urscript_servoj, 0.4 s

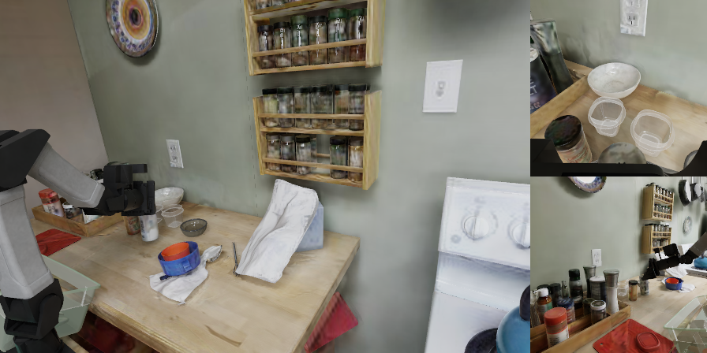R joints 21 92 40 32 -14 -3, 397 190 101, 77 55 -33, 57 -82 -4, 47. Camera -116 -633 494, 78 54 -33, 54 -83 -8
servoj([0.3583, 1.6049, 0.7065, 0.5504, -0.2441, -0.0461])
rq_move(93)

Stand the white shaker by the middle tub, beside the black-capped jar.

servoj([0.3556, 1.6380, 0.6700, 0.7235, -0.2520, -0.0517])
rq_move(132)
